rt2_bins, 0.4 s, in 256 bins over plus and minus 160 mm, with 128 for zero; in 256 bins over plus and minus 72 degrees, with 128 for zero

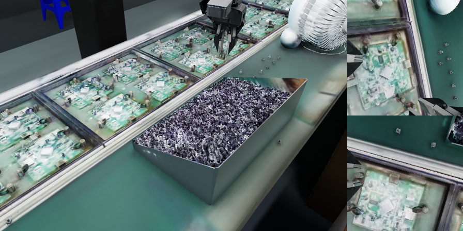R 379 6 33, 0 0 -100, -96 -27 0, 20. L 292 126 13, 56 -16 -81, -26 -97 1, 0. Camera 771 -659 404, -51 57 -64, 74 67 1

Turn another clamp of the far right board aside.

0 128 128 129 128 128 128 206 128 128 128 128 128 128 255
